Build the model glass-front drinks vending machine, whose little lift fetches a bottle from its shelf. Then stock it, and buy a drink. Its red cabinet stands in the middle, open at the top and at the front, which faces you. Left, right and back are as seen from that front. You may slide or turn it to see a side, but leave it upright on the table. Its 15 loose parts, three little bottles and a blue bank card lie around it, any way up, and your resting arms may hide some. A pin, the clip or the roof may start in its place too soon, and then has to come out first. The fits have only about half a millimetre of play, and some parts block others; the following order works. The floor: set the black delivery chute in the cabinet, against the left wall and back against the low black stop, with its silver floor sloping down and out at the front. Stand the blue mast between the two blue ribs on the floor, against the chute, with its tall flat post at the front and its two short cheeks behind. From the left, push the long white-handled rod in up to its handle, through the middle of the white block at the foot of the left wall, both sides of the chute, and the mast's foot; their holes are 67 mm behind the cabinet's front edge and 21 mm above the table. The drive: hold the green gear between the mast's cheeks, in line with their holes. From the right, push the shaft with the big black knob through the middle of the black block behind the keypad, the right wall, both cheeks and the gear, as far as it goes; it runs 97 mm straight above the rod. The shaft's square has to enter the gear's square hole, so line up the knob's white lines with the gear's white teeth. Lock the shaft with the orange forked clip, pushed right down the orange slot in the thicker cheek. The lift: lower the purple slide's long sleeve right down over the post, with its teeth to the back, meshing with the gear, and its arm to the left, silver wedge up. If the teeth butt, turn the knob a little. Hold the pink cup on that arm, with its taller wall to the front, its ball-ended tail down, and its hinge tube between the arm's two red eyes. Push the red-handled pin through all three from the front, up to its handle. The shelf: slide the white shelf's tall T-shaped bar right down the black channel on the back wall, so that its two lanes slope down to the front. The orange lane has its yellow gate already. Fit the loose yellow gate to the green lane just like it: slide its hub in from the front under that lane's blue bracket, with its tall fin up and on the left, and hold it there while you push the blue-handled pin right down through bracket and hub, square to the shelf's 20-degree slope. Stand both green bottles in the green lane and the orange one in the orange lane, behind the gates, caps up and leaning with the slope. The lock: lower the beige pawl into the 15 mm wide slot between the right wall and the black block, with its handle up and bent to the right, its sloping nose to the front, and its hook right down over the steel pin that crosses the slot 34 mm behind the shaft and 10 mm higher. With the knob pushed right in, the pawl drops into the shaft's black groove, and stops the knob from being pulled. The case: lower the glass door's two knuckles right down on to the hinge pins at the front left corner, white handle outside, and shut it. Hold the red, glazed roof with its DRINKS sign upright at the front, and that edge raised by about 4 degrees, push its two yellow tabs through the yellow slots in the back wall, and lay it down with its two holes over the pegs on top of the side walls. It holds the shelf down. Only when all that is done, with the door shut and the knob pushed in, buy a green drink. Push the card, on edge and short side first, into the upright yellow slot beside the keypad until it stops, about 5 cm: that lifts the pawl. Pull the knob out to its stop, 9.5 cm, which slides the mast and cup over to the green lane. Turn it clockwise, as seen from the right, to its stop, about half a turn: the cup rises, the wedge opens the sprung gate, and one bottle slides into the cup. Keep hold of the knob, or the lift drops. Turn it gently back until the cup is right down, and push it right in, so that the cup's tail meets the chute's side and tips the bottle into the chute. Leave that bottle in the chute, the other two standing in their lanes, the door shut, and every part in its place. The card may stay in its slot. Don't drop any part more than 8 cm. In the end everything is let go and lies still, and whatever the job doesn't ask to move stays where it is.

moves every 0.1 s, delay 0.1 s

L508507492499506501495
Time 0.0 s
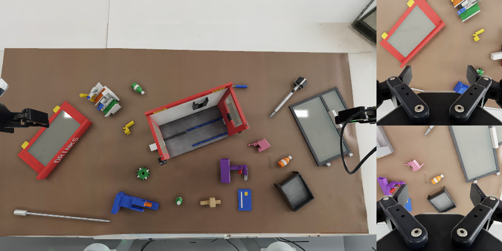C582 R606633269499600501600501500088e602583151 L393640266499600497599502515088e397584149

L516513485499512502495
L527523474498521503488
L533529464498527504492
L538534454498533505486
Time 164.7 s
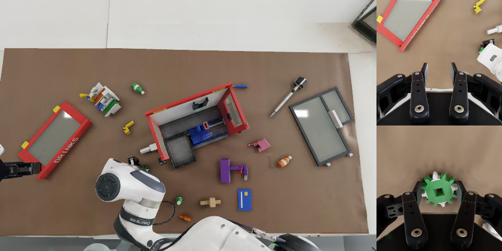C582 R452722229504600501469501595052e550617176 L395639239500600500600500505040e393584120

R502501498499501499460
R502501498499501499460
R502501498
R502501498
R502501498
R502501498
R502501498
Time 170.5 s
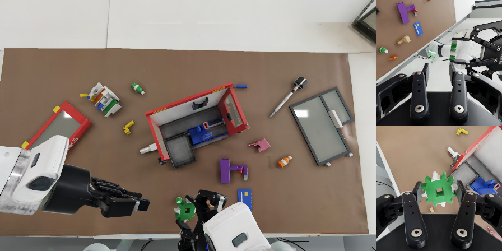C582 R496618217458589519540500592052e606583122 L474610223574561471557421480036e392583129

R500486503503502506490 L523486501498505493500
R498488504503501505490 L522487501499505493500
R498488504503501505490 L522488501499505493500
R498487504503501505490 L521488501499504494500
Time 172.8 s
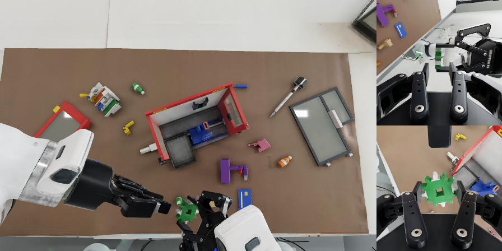C582 R496615218454587521542501591052e608583120 L485606223578552465547415478036e394583134

R500495502 L498498498
R501496501 L498498497
R501497500 L498498497
L498498497
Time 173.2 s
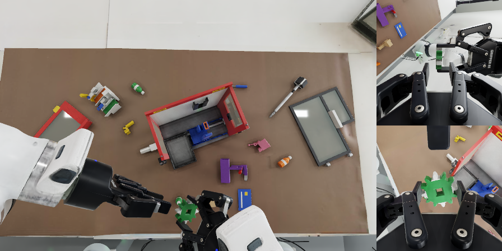C582 R496614218453586521542500591052e608583120 L485606223578552465547415478036e394583134

L498498497
L498498497
L498499497
L498499498
L498499498
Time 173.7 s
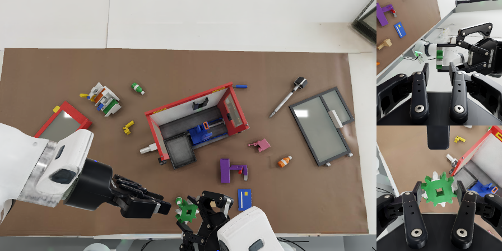C582 R496614218453586522542500591052e608583120 L485606223578552465547414478036e394583134

L498499499
L498499499
L501501498500501500500
L504502497501501501500
L506503496
L507504496501502502500
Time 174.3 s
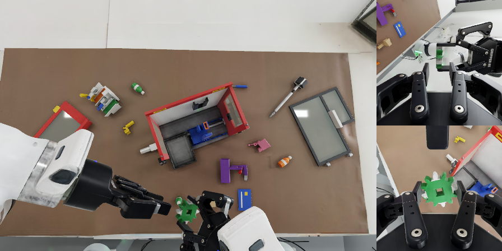C582 R496614218453586522542500591052e608583120 L485606222578552465547414478036e394583134

L508505497502502503500
L509506498502501503500
L509508499502501503500
L509509500502501503500
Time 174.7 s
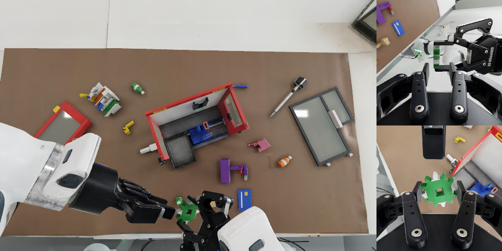C582 R496614218453586522542500591052e608583120 L487606220577552463546414477036e394583134

L508509502502500503500
L508510502503499503500
L508510502503499503500
L508510501503499503500
